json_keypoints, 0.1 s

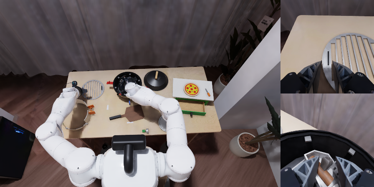R 671 57 102, 77 28 -57, 47 -86 21, 33. L 616 417 57, 63 4 -77, 7 -100 0, 20. Camera -100 -43 1224, 50 -1 -87, -3 -100 -1
{"right": {"points": [578.4, 23.0, 170.1, 658.5, 79.2, 95.9, 683.3, 34.0, 107.1]}, "left": {"points": [539.7, 412.3, 149.6, 617.1, 397.5, 56.9, 614.4, 437.3, 56.9]}}

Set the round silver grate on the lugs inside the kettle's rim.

{"right": {"points": [556.9, 13.3, 210.8, 637.3, 68.7, 136.4, 661.4, 24.1, 147.3]}, "left": {"points": [554.2, 412.3, 129.0, 632.4, 398.2, 36.8, 629.6, 438.1, 37.1]}}
